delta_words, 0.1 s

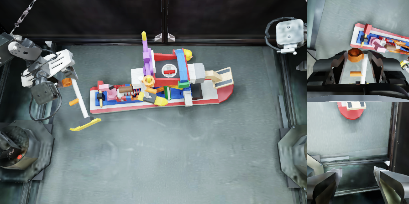R 338 563 323, -9 98 20, 4 -19 98, 48. L -281 683 323, 27 96 -1, 91 -26 34, 39. Camera 849, -4 94 35, 100 4 0

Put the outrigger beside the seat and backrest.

R right 0 tipaway 0 L right 17 up 72 away 15 tipaway 6 ccw 6 tipright 9 close 39
